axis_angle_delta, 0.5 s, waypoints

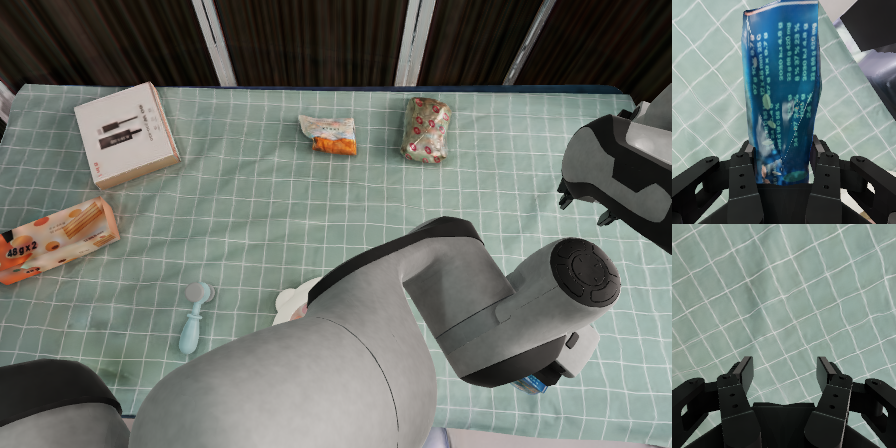R 588 -415 152, 0 0 -100, -43 -90 0, 56. L 370 -240 128, -1 0 -100, -79 61 0, 41. Camera 225 -17 873, 40 2 -92, 6 -100 0

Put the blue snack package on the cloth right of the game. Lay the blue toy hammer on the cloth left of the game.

right position: 1.1 -2.7 0.0; rotation: 0.90 0.13 -0.42 0.7
left position: 0.4 -6.4 -2.1; rotation: 0.85 -0.33 0.42 0.4; gripper: 0.2
